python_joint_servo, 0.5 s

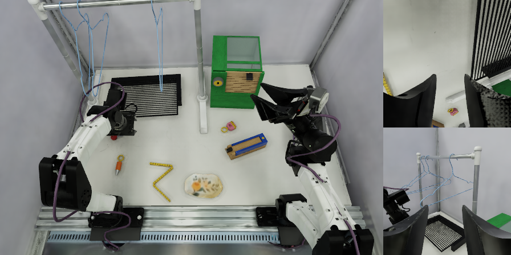R joints 3 48 31 63 -38 32, 252 -178 431, 53 64 56, 78 -63 -1, 45. L joints -7 81 60 -47 -11 -96, 329 260 127, 39 13 -91, 92 -3 39, 40. Camera -174 -13 980, 50 4 -87, 0 -100 -4
right.servo_j([0.045, 0.835, 0.540, 1.093, -0.669, 0.566])
right.gripper.move(0.045)
left.servo_j([-0.127, 1.421, 1.052, -0.816, -0.192, -1.674])
left.gripper.move(0.040)

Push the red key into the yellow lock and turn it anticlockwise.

right.gripper.move(0.046)
left.servo_j([-0.119, 1.823, 1.383, -1.170, -0.453, -1.886])
